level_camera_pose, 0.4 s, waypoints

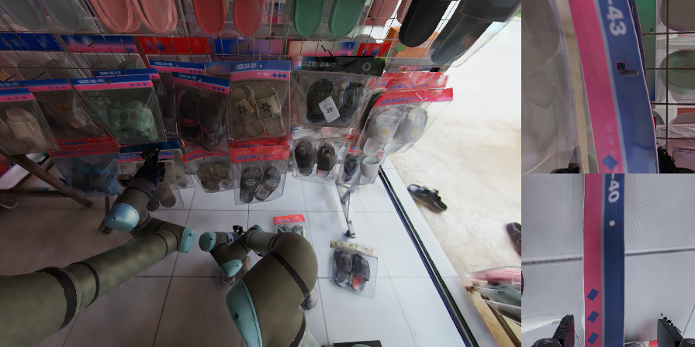R -65 1020 336, 43 84 32, -8 -32 94, 66. L -388 537 515, -3 13 99, 0 -99 13, 54. Camera 1150, 2 79 62, 100 -2 0
R484755334543584532492468594066 L403634379497513599500401513054

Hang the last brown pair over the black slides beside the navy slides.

R485764335543584532492468594065 L403633371497513599500401513062
